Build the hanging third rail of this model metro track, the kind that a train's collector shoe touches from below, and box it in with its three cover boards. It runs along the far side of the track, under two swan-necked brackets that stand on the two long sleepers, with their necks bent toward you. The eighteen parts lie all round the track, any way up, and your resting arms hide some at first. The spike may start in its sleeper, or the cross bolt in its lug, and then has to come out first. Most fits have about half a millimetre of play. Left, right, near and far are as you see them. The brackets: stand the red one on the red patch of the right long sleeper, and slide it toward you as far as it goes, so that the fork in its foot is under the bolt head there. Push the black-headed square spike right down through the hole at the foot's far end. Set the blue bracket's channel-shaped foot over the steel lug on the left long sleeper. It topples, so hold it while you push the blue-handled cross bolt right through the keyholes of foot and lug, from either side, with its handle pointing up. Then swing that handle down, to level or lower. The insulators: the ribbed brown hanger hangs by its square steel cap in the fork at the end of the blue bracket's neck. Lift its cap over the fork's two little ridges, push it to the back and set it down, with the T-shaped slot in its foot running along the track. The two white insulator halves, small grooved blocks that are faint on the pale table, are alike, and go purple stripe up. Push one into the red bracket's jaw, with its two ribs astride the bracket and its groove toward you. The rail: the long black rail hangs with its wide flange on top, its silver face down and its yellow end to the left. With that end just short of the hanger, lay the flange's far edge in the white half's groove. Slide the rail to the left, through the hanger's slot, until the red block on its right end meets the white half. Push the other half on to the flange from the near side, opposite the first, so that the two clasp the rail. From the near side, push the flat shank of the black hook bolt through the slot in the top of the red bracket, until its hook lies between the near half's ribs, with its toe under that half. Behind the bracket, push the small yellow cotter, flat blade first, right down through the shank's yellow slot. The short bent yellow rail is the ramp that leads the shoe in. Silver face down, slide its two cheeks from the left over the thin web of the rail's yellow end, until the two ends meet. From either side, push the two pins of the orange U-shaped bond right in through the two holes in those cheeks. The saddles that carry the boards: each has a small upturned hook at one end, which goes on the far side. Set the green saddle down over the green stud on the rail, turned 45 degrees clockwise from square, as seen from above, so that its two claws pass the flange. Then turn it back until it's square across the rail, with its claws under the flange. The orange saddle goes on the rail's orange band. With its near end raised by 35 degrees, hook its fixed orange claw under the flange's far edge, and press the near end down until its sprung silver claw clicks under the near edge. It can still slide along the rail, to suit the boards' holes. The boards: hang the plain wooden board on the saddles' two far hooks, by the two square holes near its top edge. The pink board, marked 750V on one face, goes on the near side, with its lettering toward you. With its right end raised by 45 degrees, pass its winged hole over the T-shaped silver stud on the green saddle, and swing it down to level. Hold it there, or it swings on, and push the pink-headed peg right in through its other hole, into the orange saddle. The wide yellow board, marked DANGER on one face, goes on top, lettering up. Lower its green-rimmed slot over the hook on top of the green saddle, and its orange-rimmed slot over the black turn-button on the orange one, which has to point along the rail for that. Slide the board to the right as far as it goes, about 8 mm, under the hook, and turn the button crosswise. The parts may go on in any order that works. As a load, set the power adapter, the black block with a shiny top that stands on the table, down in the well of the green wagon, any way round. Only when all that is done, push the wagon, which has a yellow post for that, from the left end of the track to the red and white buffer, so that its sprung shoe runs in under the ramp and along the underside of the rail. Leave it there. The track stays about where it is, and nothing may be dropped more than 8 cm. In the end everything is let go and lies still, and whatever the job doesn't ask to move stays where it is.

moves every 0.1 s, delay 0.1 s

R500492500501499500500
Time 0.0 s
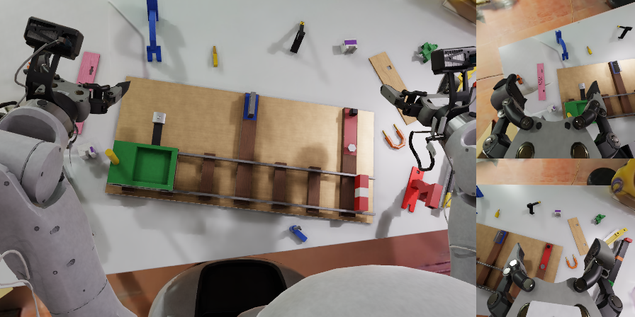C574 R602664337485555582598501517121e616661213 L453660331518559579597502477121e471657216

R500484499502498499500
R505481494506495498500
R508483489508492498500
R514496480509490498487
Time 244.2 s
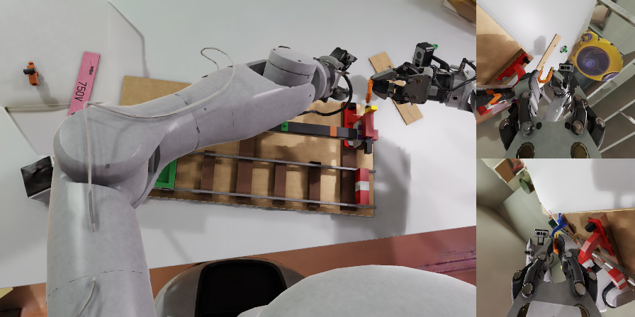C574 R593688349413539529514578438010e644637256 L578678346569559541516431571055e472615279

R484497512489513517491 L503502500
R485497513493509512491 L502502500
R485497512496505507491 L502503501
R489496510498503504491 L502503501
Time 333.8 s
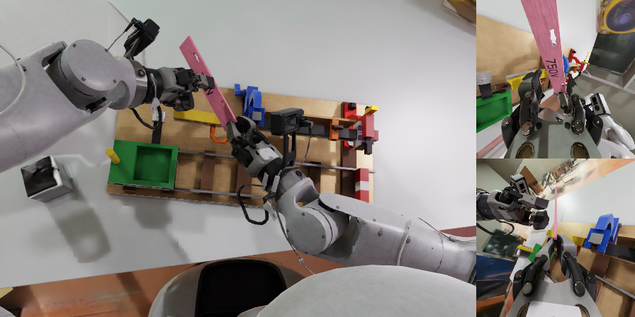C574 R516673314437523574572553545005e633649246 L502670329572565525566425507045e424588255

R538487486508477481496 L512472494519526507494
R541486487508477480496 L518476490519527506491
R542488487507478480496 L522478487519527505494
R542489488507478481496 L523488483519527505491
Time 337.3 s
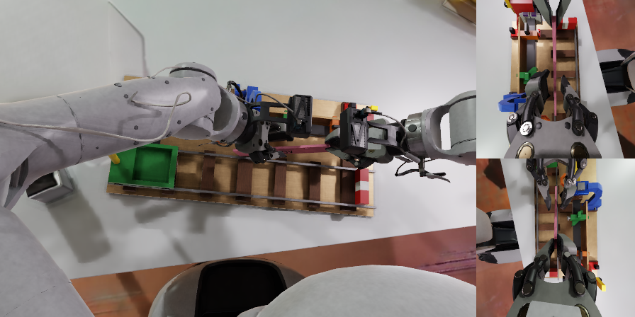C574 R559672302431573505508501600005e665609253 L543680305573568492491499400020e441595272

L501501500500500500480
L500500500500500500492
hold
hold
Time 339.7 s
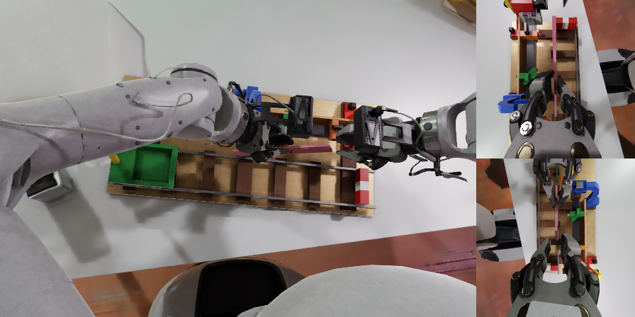C574 R563668302431573504508501600019e667605251 L543681305573568492491499400005e441595272

hold
Re501486504
Re501472510
R502500501e499465512
R502499502e496463513
R500497503e494461514
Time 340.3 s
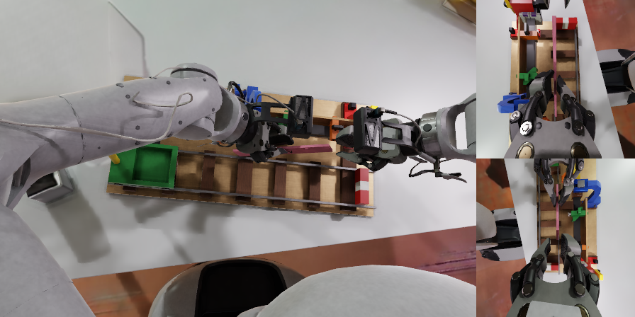C574 R563669301432573504508502600019e667598253 L543681305573568492491499400005e441595272

R500495506e492459514
R501495506e489456514
R503497506e485449516
R505498505e480443518
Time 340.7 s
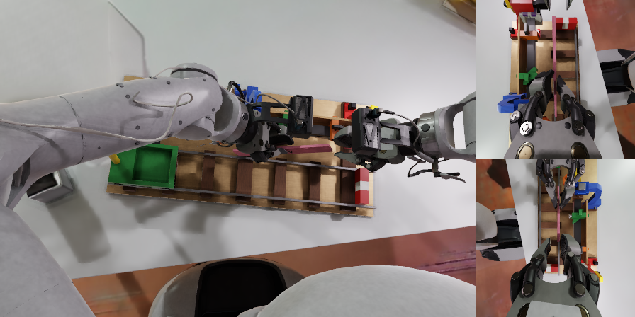C574 R562668301431572503507502600019e665590257 L543681305573568492491499400005e441595272

R507499506e475437519
R510499507e470432519
R512499509502503499500e465428519
R514498509502503499500e459425519 L502499499
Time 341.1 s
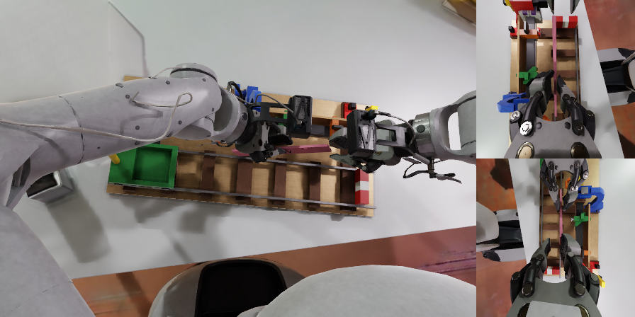C574 R560668300430572502505503600020e662582262 L542681305572569492491499400005e441595272

R516498510502503498500e454424518 L503498500
R519497512503504498500e449423517 L505496500
R521497515504504497500e445425514 L506494500
R528499520505506496500e442427511
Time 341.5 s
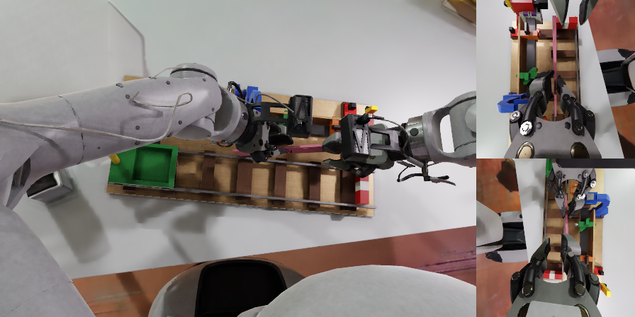C574 R556668297428570498502505600020e654573267 L543681305573568492491499400005e441595272

R530498522505506496500e440430509
R532497524505507495500
R533496527506507495500
R528494525506507497500e466458498
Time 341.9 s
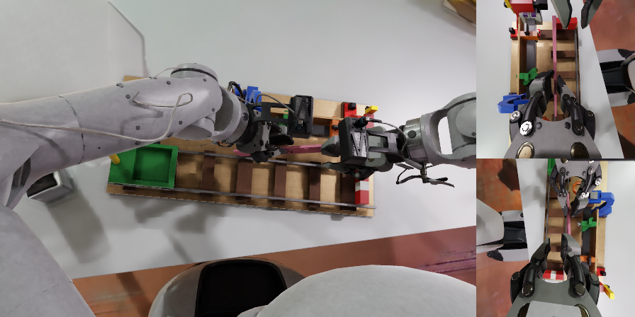C574 R557669296429571497502506600020e646564271 L543681305573568492491499400005e441595272

R525495522505507498500e466459499
R529496523506506495500
R530494525506506495500
R529492527506507497500
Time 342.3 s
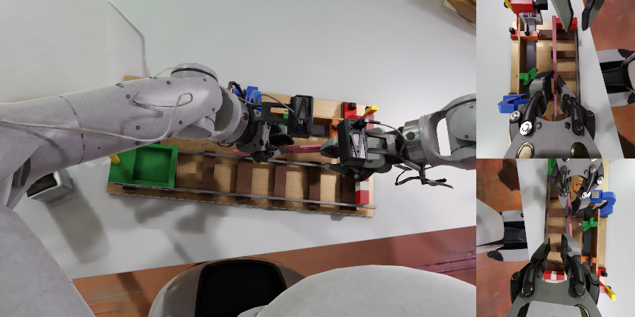C574 R557669296429571498502506600020e639558273 L543681305573568492491499400005e441595272

R521493521505505498500
R517496515503504498500
R512499510502503498500 L500501498
R507500503
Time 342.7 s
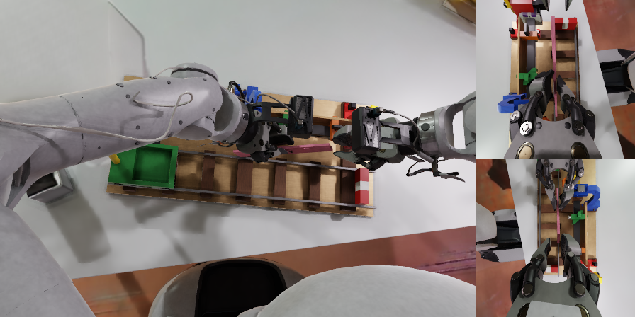C574 R562668301431572504507501600020e639555271 L543681305573568492491499400005e441595272

R504500501
R502500500
hold
hold
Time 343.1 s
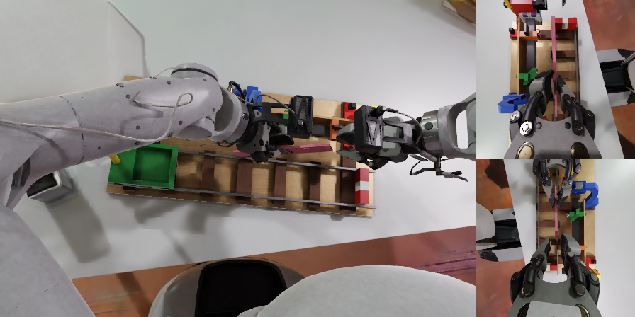C574 R563668302431572505508501600020e639554270 L543681305573568492491499400005e441595272

hold
R507499500499503501500
R514498500498505502500
R527499502496513505500
R535499504494520508500
R543502504491526509500
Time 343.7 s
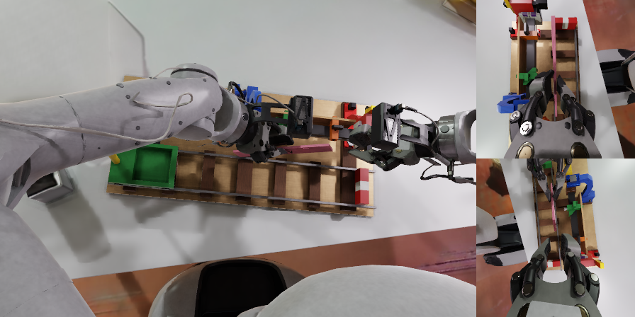C574 R571667302429569511520506598020e645555266 L543681305573568492491499400005e441595272

R547504504489528510500
R549506503488529509500
R550507503488529508500
R549508501487528506500 L504499500500500498496
